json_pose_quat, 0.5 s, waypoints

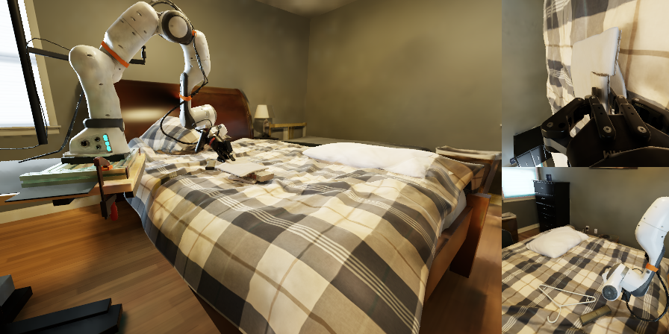R 509 -34 83, 34 -75 -56, -23 51 -83, 24. Camera 219 -1064 305, 34 91 -23, 93 -36 0
{"arm": {"position": [0.509, -0.034, 0.083], "rotation": [0.100, -0.187, 0.863, -0.459], "gripper": 0.024}}

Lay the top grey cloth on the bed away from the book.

{"arm": {"position": [0.509, -0.035, 0.081], "rotation": [0.098, -0.190, 0.867, -0.449], "gripper": 0.000}}
